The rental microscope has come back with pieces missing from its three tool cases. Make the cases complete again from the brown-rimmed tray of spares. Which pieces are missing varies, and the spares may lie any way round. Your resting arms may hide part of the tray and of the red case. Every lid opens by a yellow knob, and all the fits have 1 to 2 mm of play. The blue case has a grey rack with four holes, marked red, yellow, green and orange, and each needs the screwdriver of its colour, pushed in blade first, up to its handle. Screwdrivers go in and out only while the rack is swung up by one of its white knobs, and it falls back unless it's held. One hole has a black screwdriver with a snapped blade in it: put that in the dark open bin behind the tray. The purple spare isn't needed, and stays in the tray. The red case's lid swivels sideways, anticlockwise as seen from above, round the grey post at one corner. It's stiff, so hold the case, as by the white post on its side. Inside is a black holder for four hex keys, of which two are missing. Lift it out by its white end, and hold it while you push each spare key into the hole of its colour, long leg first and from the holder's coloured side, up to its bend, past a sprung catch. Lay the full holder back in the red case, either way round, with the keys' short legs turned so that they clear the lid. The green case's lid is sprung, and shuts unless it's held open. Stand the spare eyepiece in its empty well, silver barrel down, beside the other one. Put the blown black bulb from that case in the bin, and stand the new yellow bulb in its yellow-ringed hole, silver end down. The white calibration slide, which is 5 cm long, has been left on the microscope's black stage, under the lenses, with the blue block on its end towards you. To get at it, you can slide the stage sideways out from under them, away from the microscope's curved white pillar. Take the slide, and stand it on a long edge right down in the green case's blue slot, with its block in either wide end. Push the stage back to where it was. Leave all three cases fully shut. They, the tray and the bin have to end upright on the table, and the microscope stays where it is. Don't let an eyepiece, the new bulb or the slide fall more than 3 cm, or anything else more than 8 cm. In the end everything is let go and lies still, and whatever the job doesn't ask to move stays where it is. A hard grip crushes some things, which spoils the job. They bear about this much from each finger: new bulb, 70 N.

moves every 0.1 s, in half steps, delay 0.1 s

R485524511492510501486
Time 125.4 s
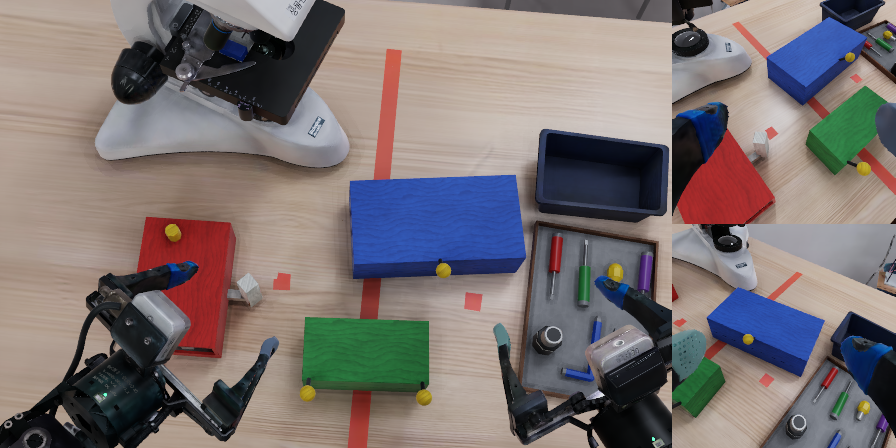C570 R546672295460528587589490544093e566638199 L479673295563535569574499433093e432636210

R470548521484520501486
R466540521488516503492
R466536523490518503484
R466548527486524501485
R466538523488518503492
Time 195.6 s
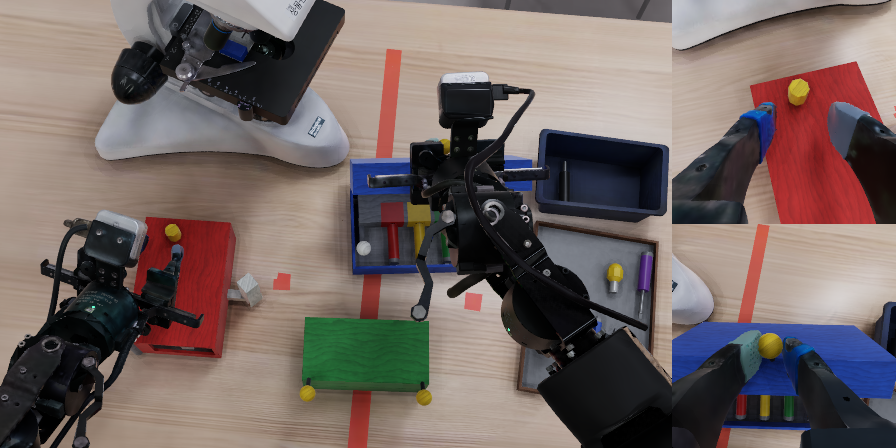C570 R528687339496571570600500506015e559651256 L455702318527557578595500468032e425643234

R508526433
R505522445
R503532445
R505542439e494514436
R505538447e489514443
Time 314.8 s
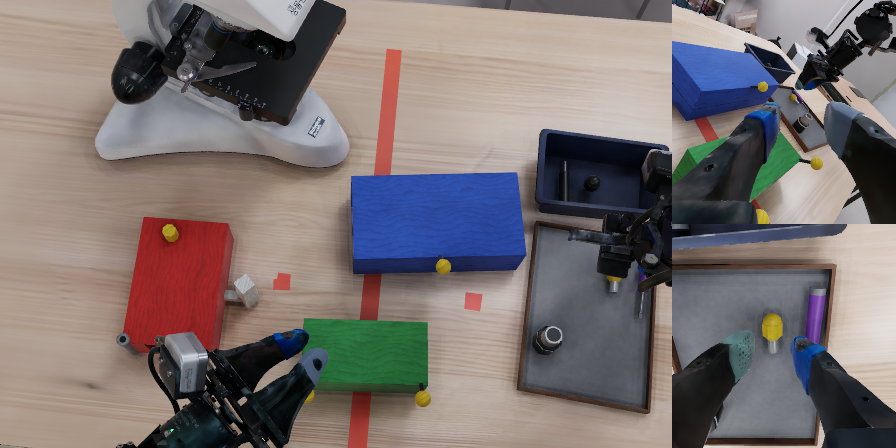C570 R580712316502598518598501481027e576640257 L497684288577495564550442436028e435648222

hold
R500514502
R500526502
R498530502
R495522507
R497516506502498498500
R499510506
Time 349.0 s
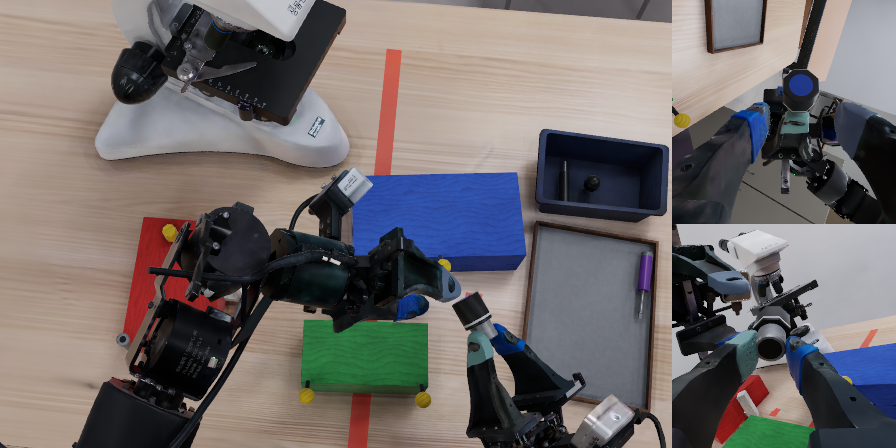C570 R532675290457470585574543552020e564649212 L525672294588547496547412507041e457660249

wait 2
L512506499
L520510498
L522512498
L516508499
L514506499
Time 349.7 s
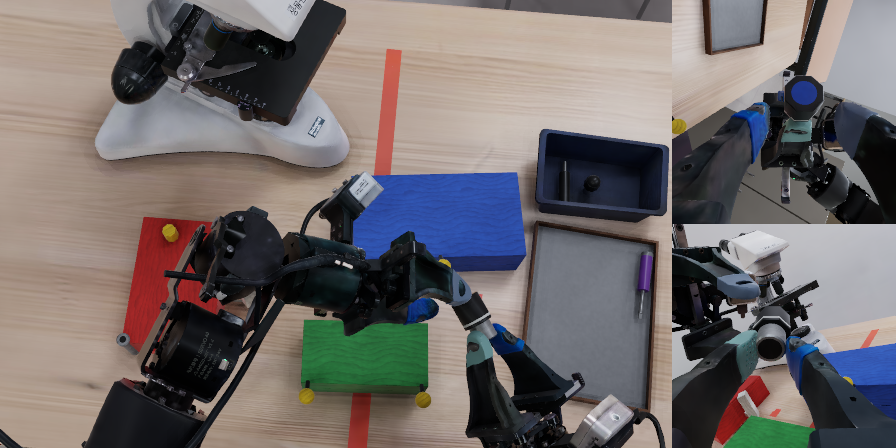C570 R532675290457470585573543552020e564649212 L527674294588547495548412507041e458660249

L514506501
L514506501
L512506501
L514508501
L512506501
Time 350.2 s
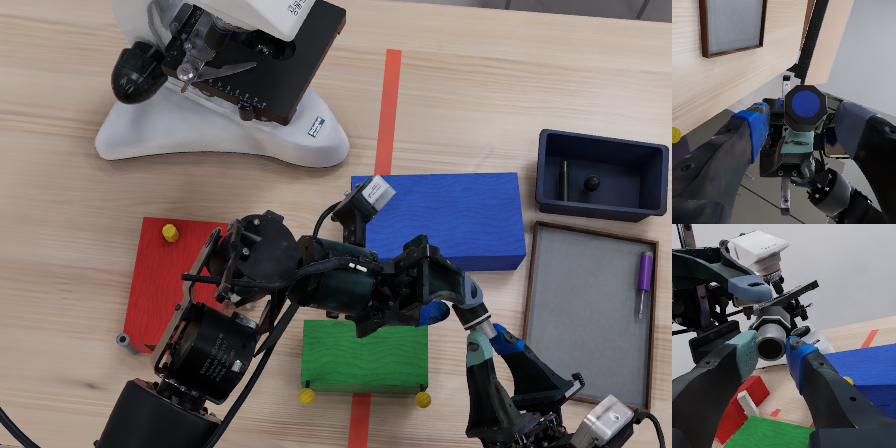C570 R532675290457470585573543552020e564649212 L530675294588547496548412507041e460660249

L508502499
hold
L502500502502498500475
L502500502502498500475
L502500500500500500485e492500503
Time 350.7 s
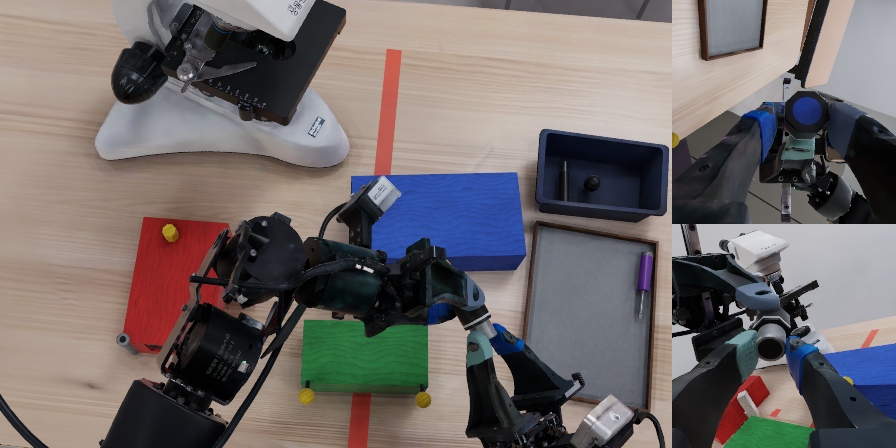C570 R532676290457470585573543552020e564649212 L531676294588547496548412507028e461660249

L500502500500498500490e492498503
L502500500500500500490
L500500500500500500490
hold
hold
hold
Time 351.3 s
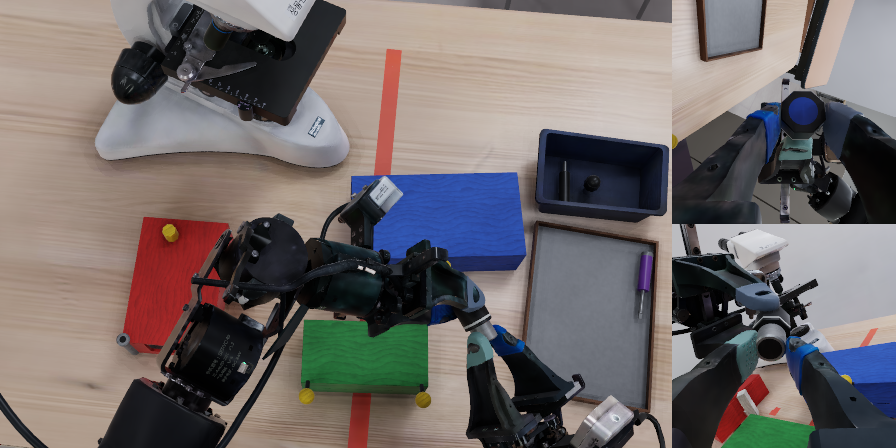C570 R533676290457470585574543552020e564649212 L532676294588547496548412507026e460660249

hold
hold
R500498500500500500516 L482504506514504505490
R500498500500500500516 L465510511527510510490
R502502500498500498511 L453514518533510511490
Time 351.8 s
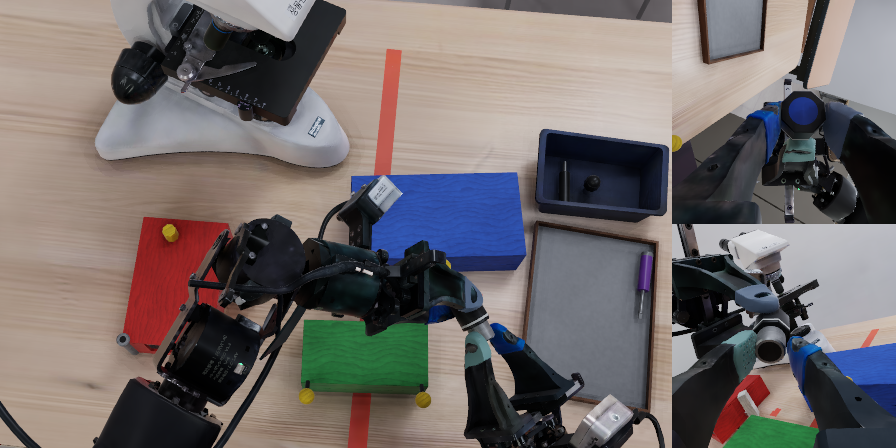C570 R532675290457470585573543552028e564649212 L530676294587549497549413501026e458660250

R502504500 L456510520535510511490
R509508485e521492508 L458508520535510511490
R515514470e525490506 L455510518535510511490
R515516467 L455512516535510511490
R514514473495498494500 L453514514535510511490
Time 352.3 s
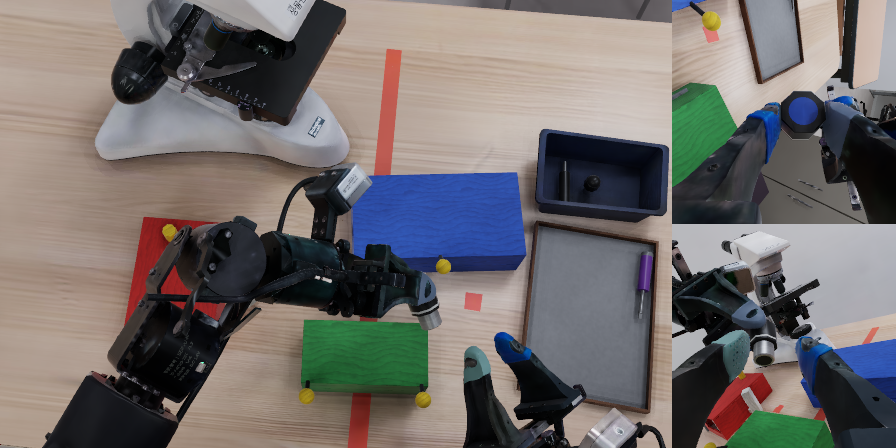C570 R534676287458469585573544552034e567647212 L520679298583556505555422470026e450658250

R504518478485498487500 L455516510533510511490
R496522480476498482500 L452516506533510511490
R495518486472498480500 L452518502533510511490
R491518487470498479500e530464481 L452522498533510511490
R491518487470498479500 L451524492533510511490
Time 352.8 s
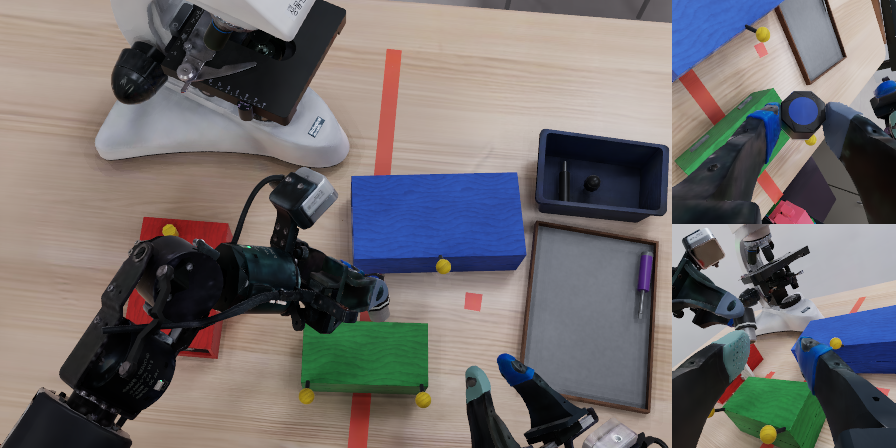C570 R534681284455489588578542546034e570642208 L509683300579560516557440444026e442655246

R487518485468496479500 L451526490533510511490
R487518487468496479500 L450528484533512511490
R489516489470498479500 L450530482533512511490
R489518489470498479500 L448532479531510511490
R489516487470498481500 L447534475531510511490
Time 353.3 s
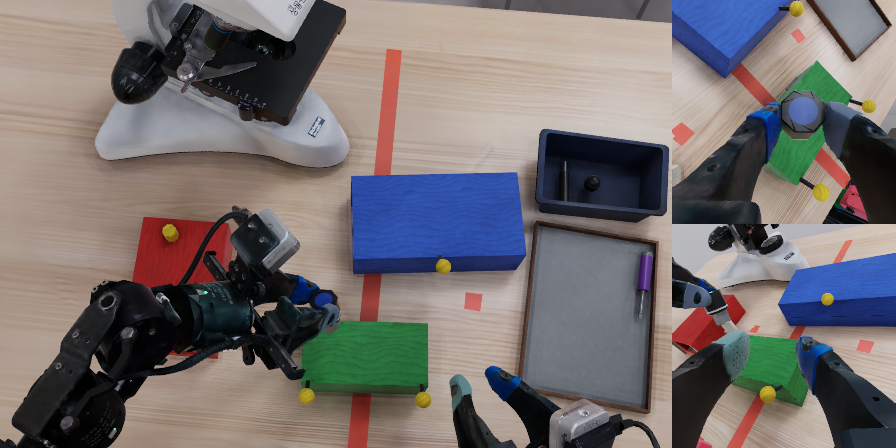C570 R531686282454521586585538536034e576635205 L498690298576559527555465424026e433651237

R489516489470498481500 L447536473531510513490
R489516491468498479500 L447538473531510513490e460460480
R489514493470498479500 L449536472529510511490e457458490
R489510493474498482500 L451538472525510512490
R489506495483496489500 L466528479515506509490
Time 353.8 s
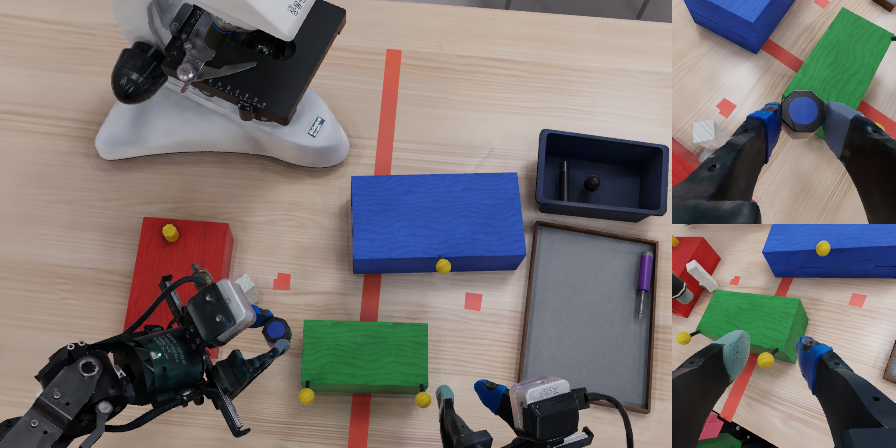C570 R528691279461552576592530527034e578633205 L486697293574556538549495413026e426643231

R490506499483496488500 L483516489505502506490
R492512497476498480500 L492506499
R486510499474498478500 L496502500e487488513
R484508501474498480500 L496502500e485488515
R484506503476498484500 L496502502
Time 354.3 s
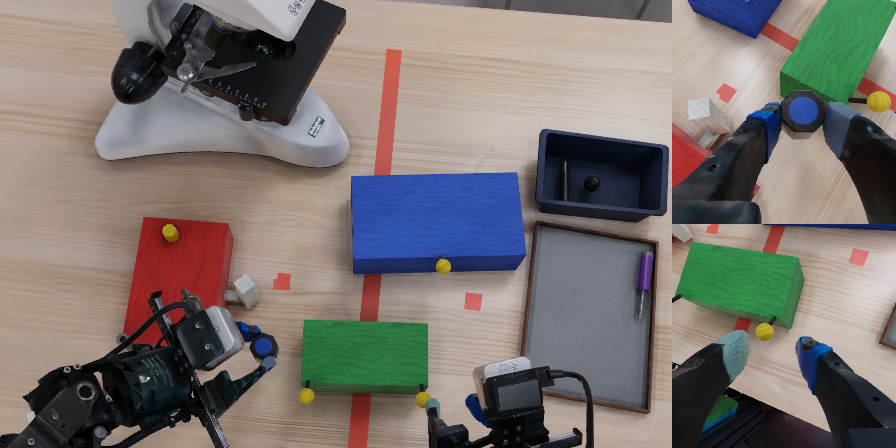C570 R527695276469574560595521523034e577636208 L484700290573556539548500412026e424641230

R486504505481500486500 L498500504
R489502507487500487500e469534511
R489502507487500489500e465534507
R488506501483502489500
R488506503483500488500 Le491490511
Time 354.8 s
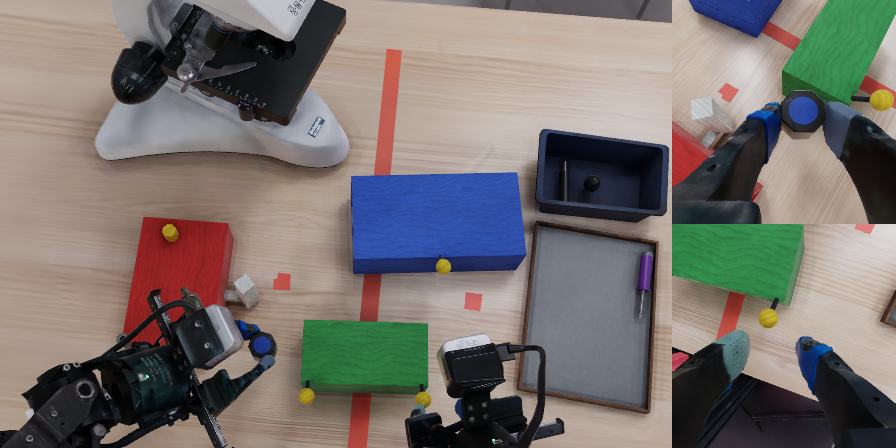C570 R525698275480587545597511522034e572644212 L483700291573556539547500412026e423640231

R491502507491500495500 Le491492511
R495498511e484512501
Re487504493
hold
R501504494
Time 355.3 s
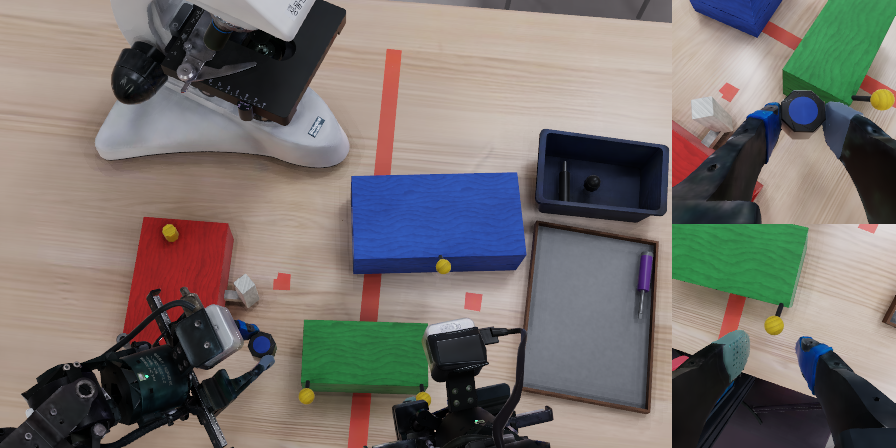C570 R523698276482589541597510521034e568648215 L483700291573556539547500412026e422639232

R502502496
hold
hold
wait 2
R498514504
R497524508
